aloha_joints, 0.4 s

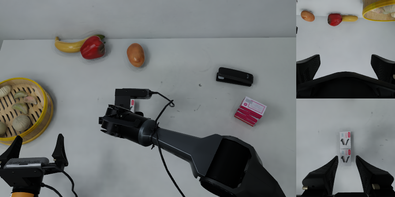R joints 62 129 -101 -23 60 73, 287 98 66, 35 1 -94, -1 -100 -2, 49. L joints 2 -3 -1 -3 17 -1, 183 300 196, 98 4 -20, -5 100 -3, 100. Camera 3 2 830, 43 4 -90, 3 -100 -3
[0.042, -0.050, -0.009, -0.056, 0.292, -0.022, 1.00, 1.086, 2.244, -1.763, -0.394, 1.049, 1.273, 0.49]

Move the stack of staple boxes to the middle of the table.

[0.042, -0.050, -0.009, -0.056, 0.292, -0.022, 1.00, 0.861, 1.939, -1.304, -0.038, 0.701, 0.972, 0.79]
